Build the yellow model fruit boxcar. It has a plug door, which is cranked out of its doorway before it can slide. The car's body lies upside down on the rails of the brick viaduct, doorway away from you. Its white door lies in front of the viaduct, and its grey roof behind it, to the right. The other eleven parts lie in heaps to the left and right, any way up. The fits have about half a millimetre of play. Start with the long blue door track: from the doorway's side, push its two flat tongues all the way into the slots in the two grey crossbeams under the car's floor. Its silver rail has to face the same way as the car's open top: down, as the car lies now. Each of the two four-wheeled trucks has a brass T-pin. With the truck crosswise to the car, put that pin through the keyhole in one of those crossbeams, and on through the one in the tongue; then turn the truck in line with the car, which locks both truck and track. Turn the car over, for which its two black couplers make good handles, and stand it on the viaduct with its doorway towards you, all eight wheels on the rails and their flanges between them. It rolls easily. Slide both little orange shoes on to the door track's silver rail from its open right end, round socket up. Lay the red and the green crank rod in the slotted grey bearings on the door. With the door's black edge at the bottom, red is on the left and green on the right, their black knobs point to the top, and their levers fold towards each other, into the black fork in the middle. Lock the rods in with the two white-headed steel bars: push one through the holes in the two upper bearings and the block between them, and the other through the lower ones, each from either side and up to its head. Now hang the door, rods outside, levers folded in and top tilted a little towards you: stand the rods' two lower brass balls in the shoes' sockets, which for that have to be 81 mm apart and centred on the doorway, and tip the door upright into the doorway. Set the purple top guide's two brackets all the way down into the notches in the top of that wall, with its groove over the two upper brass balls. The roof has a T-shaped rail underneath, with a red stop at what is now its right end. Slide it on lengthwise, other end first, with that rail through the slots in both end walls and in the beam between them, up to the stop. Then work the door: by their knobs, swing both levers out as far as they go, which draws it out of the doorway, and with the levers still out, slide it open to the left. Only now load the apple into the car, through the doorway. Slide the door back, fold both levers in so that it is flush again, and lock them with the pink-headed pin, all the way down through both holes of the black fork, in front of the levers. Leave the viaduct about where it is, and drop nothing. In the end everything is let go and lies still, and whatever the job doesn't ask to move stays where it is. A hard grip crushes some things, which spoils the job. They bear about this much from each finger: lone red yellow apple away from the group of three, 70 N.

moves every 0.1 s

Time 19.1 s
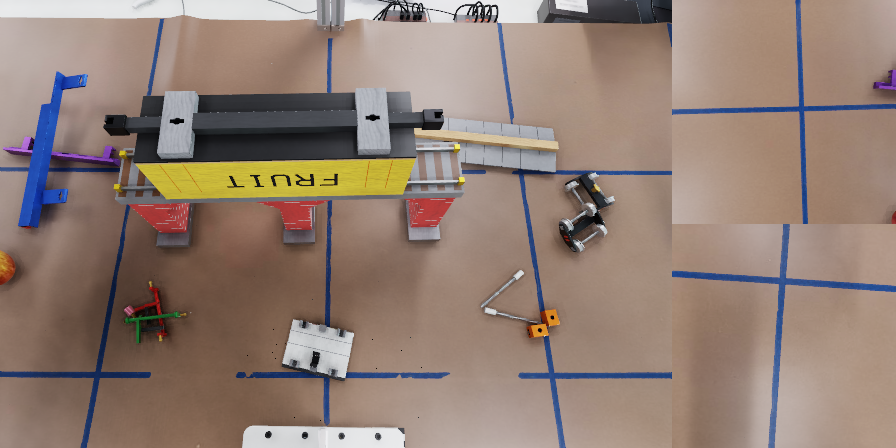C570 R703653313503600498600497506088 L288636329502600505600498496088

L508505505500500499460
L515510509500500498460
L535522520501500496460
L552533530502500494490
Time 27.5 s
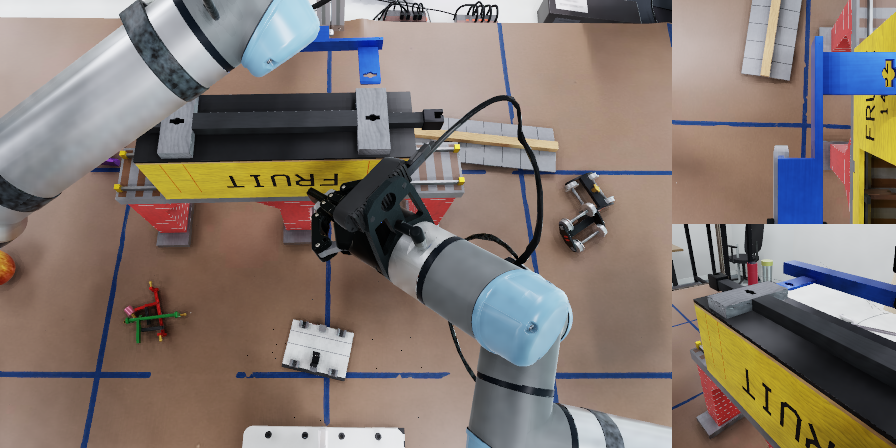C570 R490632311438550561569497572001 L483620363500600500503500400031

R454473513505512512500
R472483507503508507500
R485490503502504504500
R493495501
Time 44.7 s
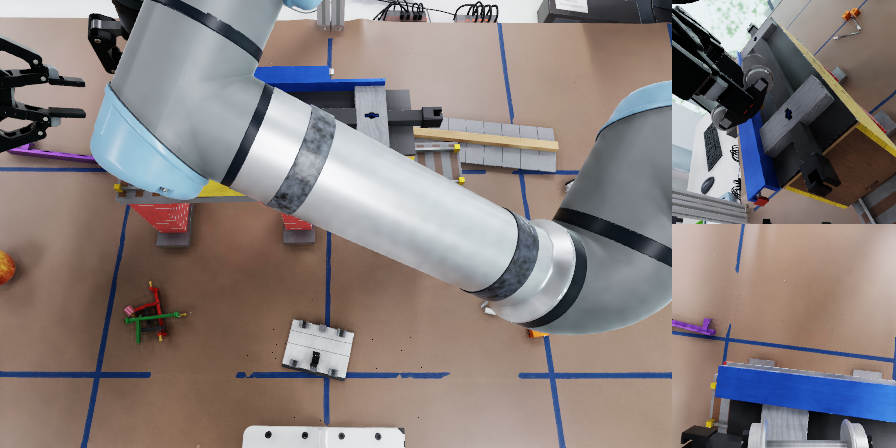C570 R454610333488599505599511510077 L420616336576556533477571434036

R481512487491510482490
R490513491495506489490
R494510494497503494490
R497506497499502497490
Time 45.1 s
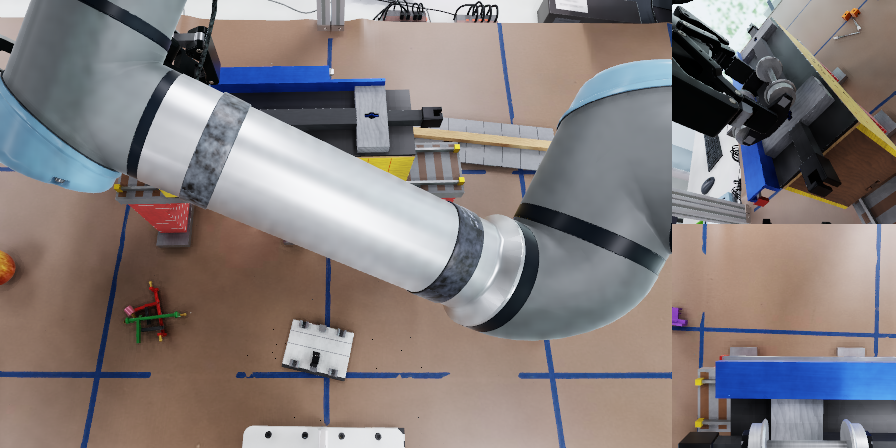C570 R450614331500600500600500503077 L420616336576556533477571434036

R498503498
R498501499
hold
R498499499
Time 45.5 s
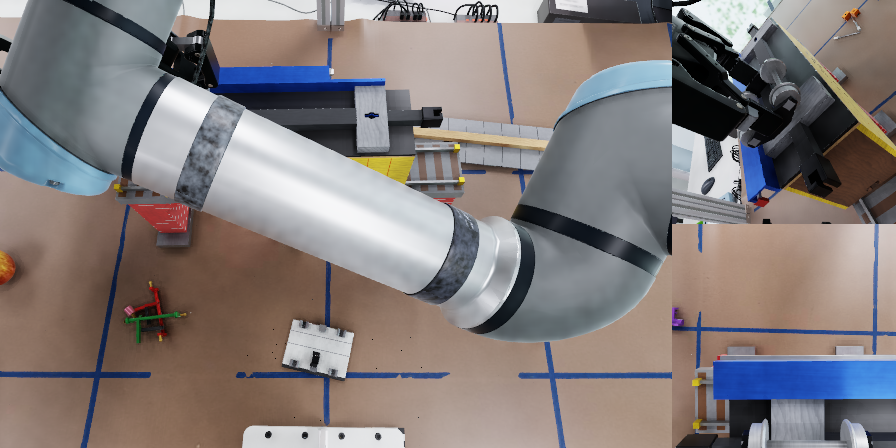C570 R450614330501600500600499502077 L420616336576556533477571434036

R499499499
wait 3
R500500500
R499500499501499501490
R499501499502499501490
R499502498503499501490
R500504499
R501505500
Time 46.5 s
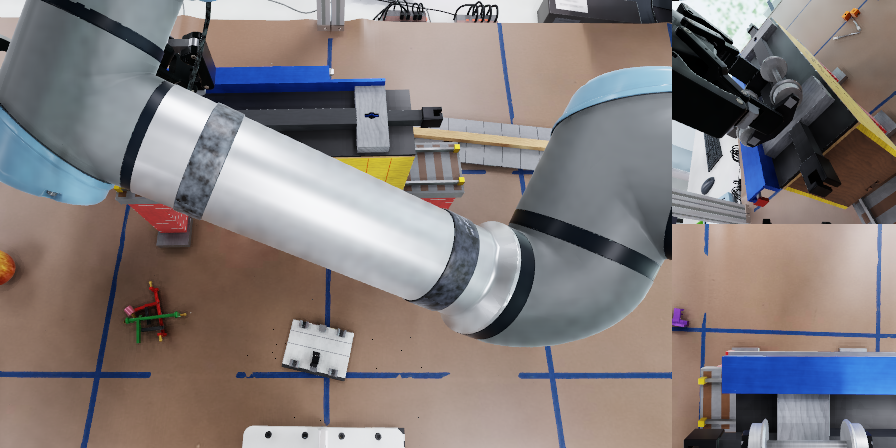C570 R449614330500600502600500503077 L420616336576556533477571434036

R502504500
R502504500
R502503501
R502503501
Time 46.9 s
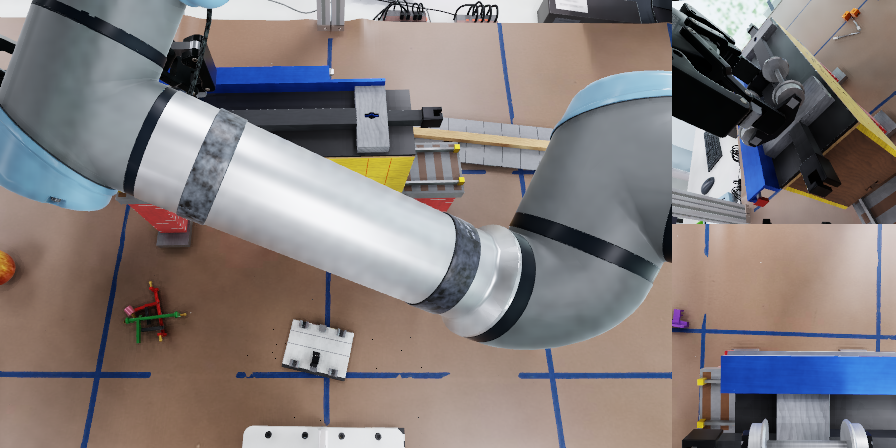C570 R450614330500600503600500503077 L420616336576556533477571434036

R501502501
hold
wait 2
R500500500499500500490
R500499501498500500490
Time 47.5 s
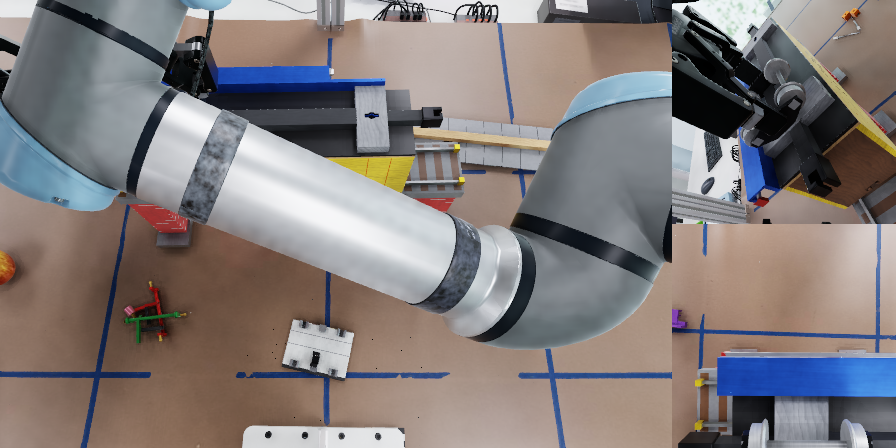C570 R450615330500600502600500503077 L420616336576556533477571434036

R500500500
R500500501
R500501501
R500502500
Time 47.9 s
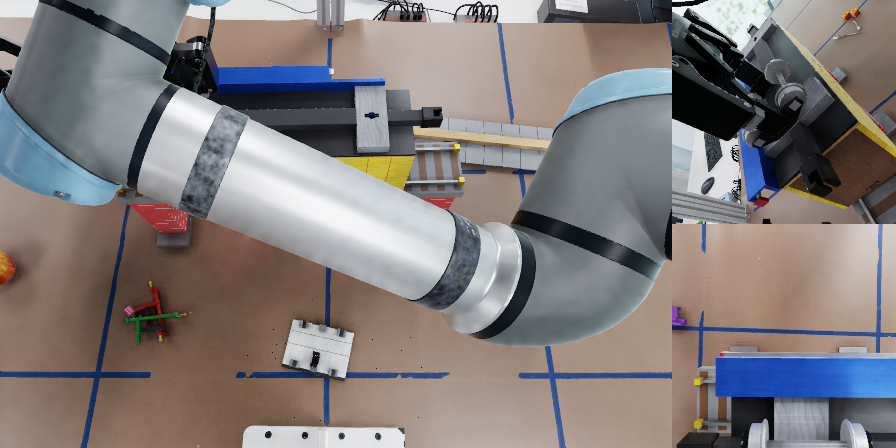C570 R450615330500600501600500503077 L420616336576556533477571434036

R500503500
R500504500
R500505500
R500506500
R500507500
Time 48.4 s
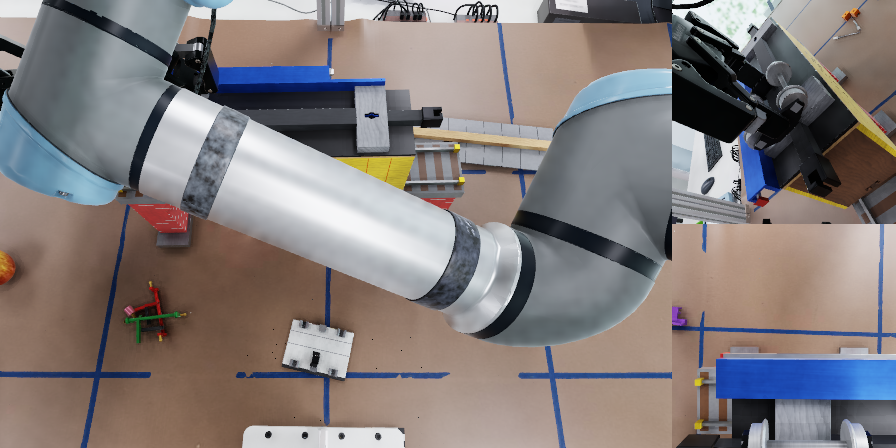C570 R450616330500600501600500503077 L420616336576556533477571434036

R500507500
R500506500
R500506499
R500504499
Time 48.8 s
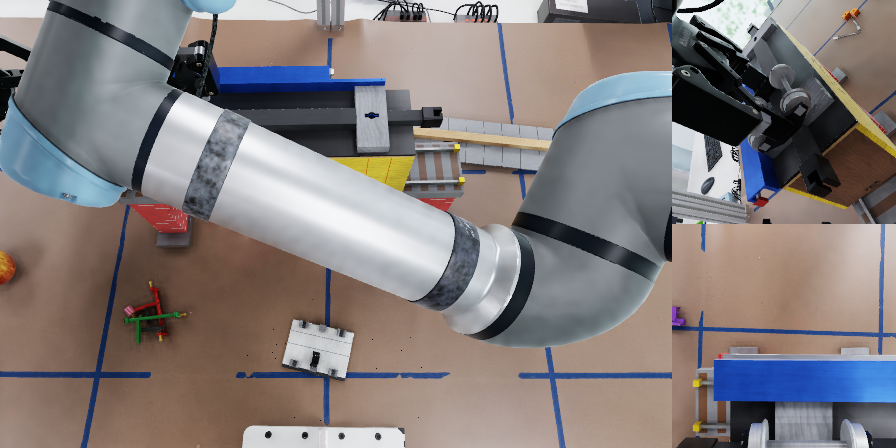C570 R450617330500600501600500503077 L420616336576556533477571434036

R500503499
R500502499
R500502499
hold
hold
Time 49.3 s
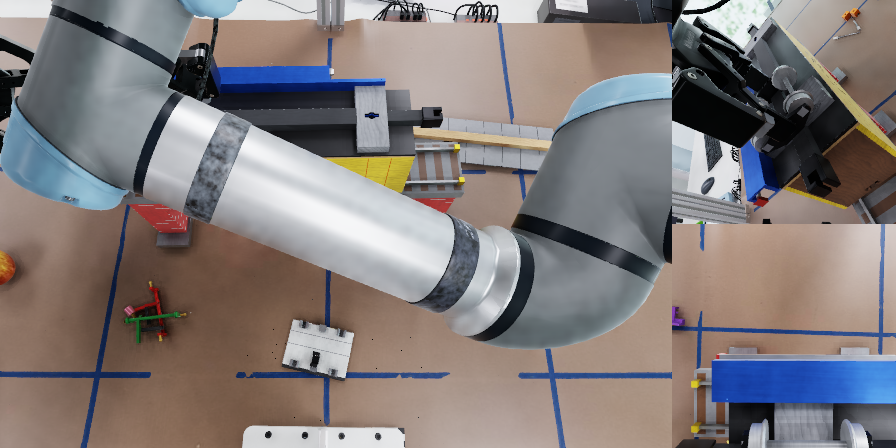C570 R450618330500600501600500503077 L420616336576556533477571434036

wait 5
R501500500
R501500500500494500490
R501500500500489500490
R500500501500481500490
R500500501500476500490
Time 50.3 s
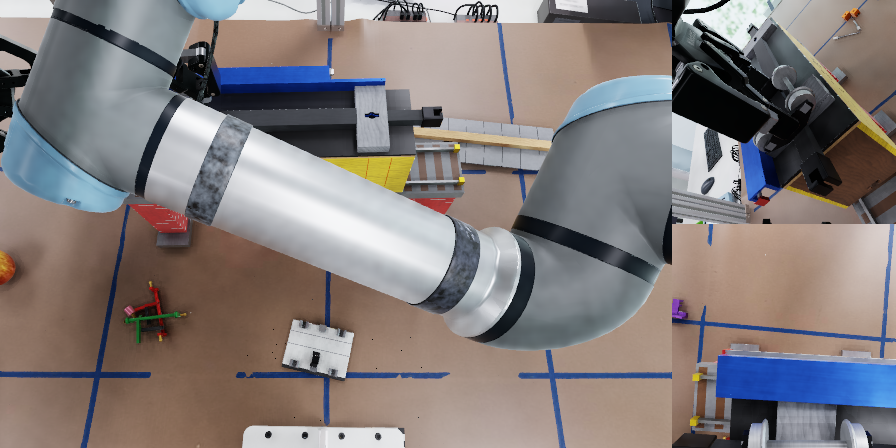C570 R450618330500600501599500511077 L420616336576556533477571434036

R500500501500467500490
R500500501500461500490
R500500501500453500490
R500499501500448500490
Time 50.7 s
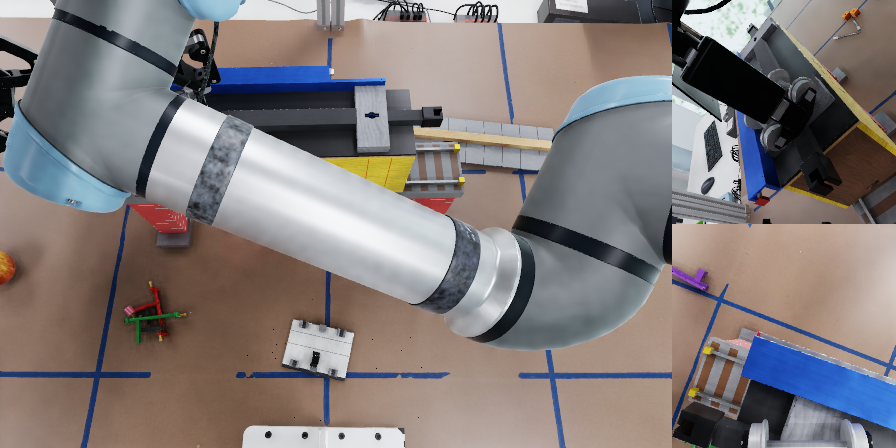C570 R450618330500600500591500541077 L420616336576556533477571434036

R500499501500445500490
R500499501500443500490
R500499501500442500490
R500499502500442500490
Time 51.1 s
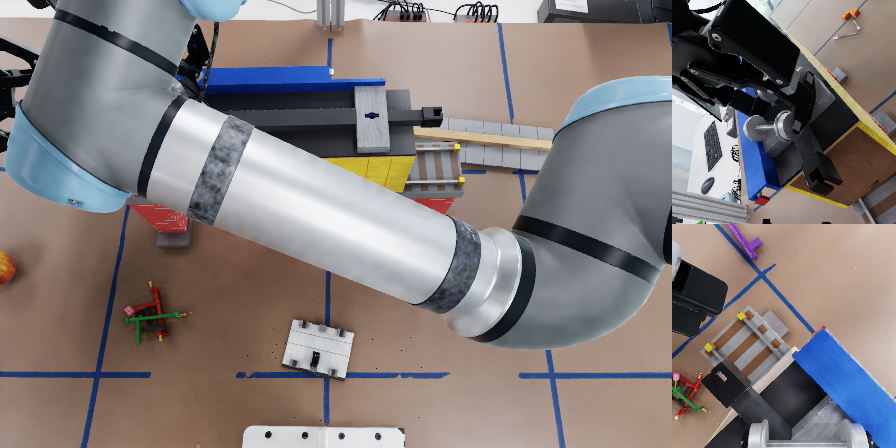C570 R450618329500600500562500578077 L420616336576556533477571434036

R500499502500442500490
R500499502500441500490
R500499502500448500490
R500500502500455500490
